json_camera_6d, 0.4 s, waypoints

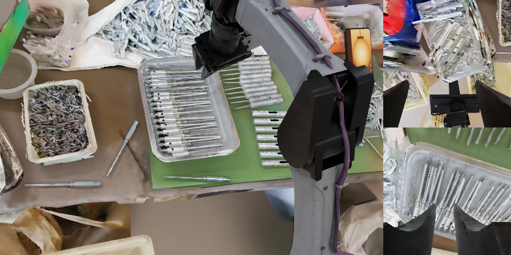R 27 -125 780, -3 28 96, 45 86 -24, 23. L -436 -63 412, -19 0 98, 98 1 19, 87. Camera 703, 18 -46 -87
{"right": {"position": [0.027, -0.125, 0.780], "rotation": [0.893, -0.425, 0.149, 0.450, 0.862, -0.235], "gripper": 0.023}, "left": {"position": [-0.436, -0.063, 0.412], "rotation": [0.012, -1.000, 0.006, 0.981, 0.013, 0.193], "gripper": 0.087}}

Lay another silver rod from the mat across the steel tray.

{"right": {"position": [0.144, -0.148, 0.794], "rotation": [0.240, -0.916, 0.322, 0.963, 0.266, 0.038], "gripper": 0.024}, "left": {"position": [-0.436, -0.063, 0.412], "rotation": [0.013, -1.000, 0.005, 0.981, 0.013, 0.193], "gripper": 0.087}}
